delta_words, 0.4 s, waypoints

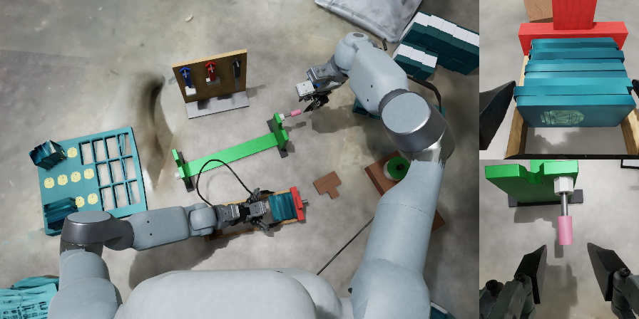R 207 1154 452, -28 95 -10, -35 0 94, 39. L 131 1286 136, 84 50 19, 22 0 -98, 100. Camera 1329, 0 97 23, 100 0 0

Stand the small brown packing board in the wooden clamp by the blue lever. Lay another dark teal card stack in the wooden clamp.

R right 0 tipaway 0 open 1 L left 36 up 73 away 9 ccw 3 tipright 2 open 1
